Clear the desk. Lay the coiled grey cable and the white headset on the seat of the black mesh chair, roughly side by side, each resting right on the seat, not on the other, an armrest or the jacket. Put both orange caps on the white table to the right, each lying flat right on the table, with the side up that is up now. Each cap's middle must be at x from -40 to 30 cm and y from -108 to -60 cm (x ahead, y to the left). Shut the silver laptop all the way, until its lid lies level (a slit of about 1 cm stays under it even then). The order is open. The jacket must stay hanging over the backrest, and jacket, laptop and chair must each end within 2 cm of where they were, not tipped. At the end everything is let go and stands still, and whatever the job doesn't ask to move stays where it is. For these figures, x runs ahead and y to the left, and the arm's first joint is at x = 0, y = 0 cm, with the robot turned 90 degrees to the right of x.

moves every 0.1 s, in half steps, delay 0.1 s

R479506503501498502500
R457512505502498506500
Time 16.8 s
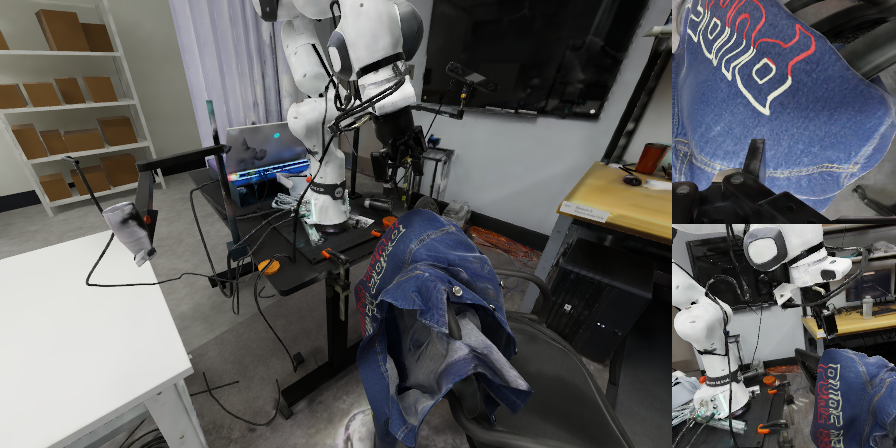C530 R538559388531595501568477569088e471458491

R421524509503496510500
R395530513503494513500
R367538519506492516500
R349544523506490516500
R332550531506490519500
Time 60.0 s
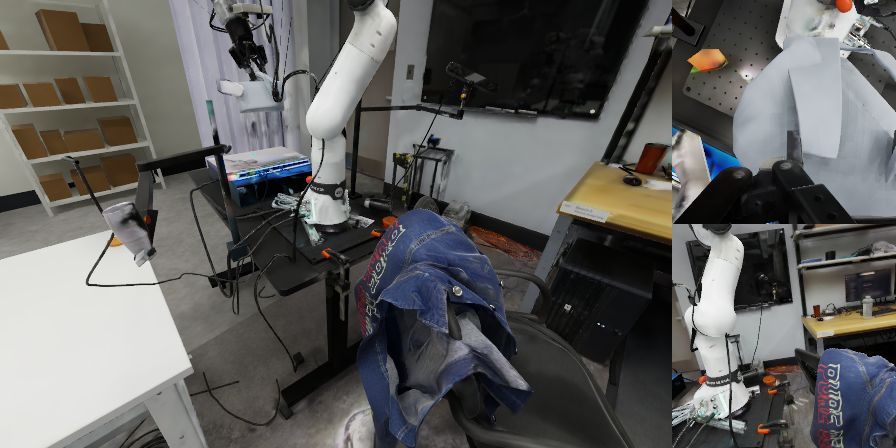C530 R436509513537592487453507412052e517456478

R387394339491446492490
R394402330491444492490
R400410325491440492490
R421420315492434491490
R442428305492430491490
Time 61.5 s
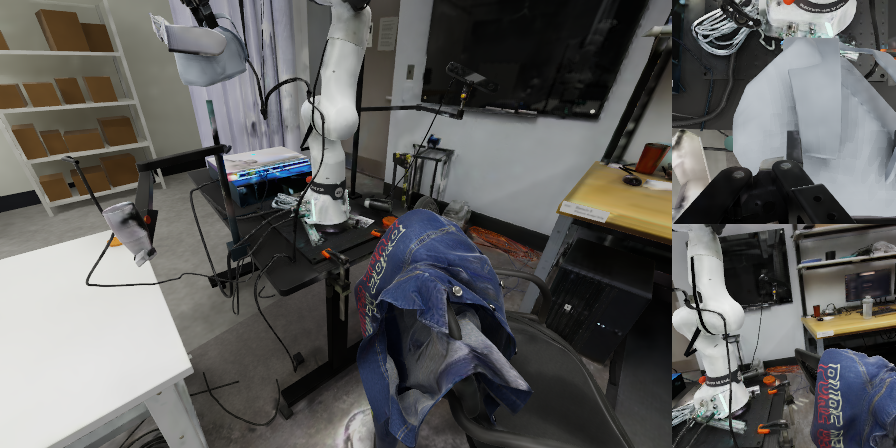C530 R437484423524591534564512424052e501453471

R611510334494426484490
R611514337494428484490
R604514348493432482490
R601512359494438481490
R589510374496444480490
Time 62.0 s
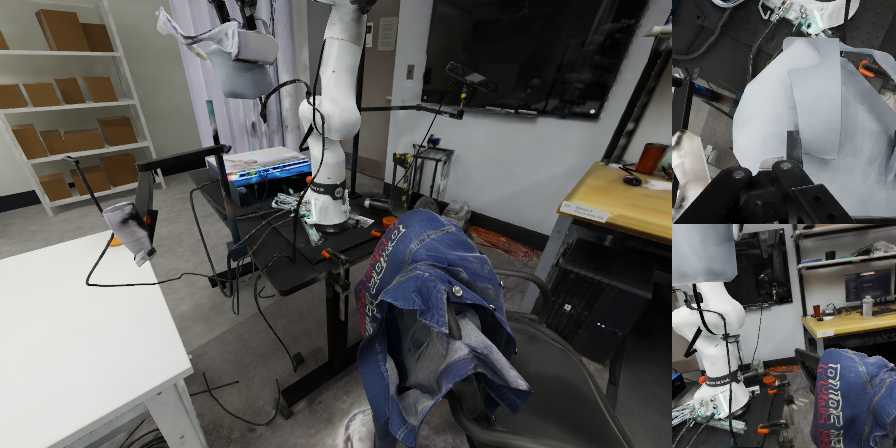C530 R459487398508590543588513455052e502453467

R580508387497450481490
R565506400497458481490
R552504413497464484490
R534500435498474486490
R518496450498482486490
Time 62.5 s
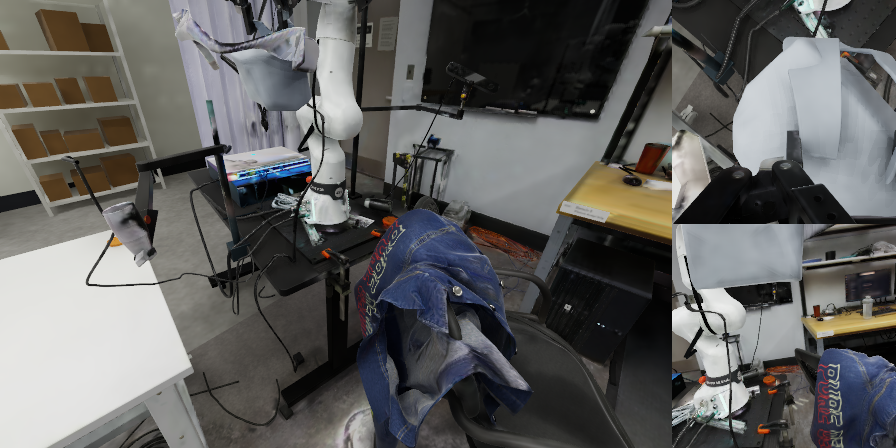C530 R473490384500590544597511478052e499454462

R510494462498488486490
R505492469500490487490
R507492471500490487490
R508492472500490487490
R508492475500492487490
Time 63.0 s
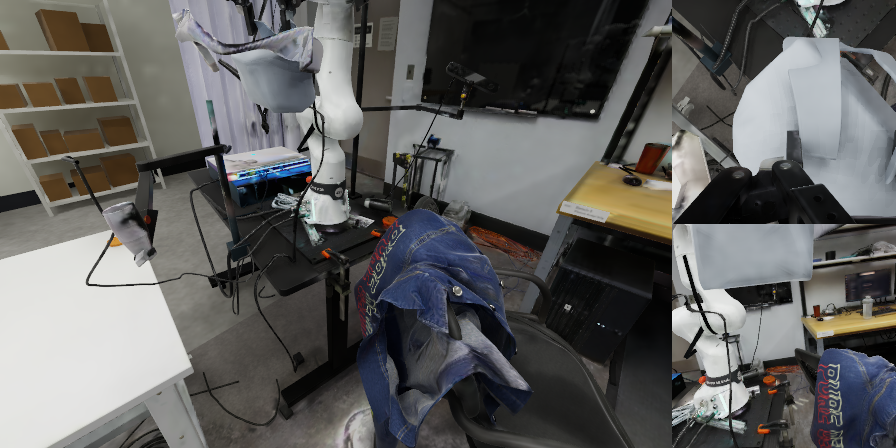C530 R473490381499590543598510481052e496454459

R504494483499494490490
R501494489499496493490
R500496494
R503496500
R505498503
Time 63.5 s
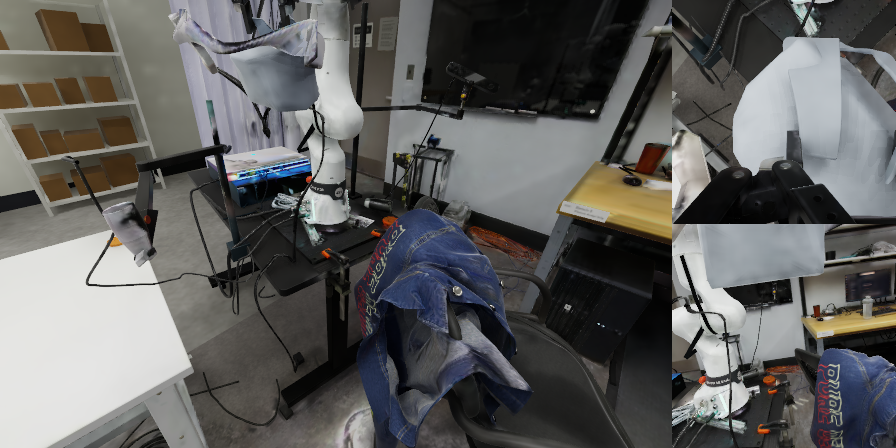C530 R474490378502590543599505484052e493454456

R504498505
R504500505
R504500505
R501500504
R501500504
R501500504
R501500504
R503502503e504498505
R507504496499496498490e503500503
R511508485497490497490e502500499
R518516472496482495490e498502494
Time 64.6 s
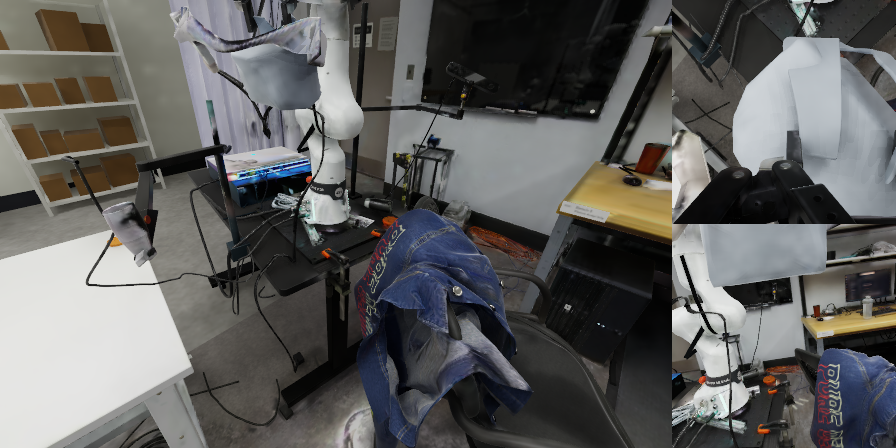C530 R475489378502590543599505485052e493455456

R525522455492476494490e494504487
R535532439491470492490e489506478
R546542424489464491490e484508469
R557550412491458489490e482512457
R569560402492452488490e482516445
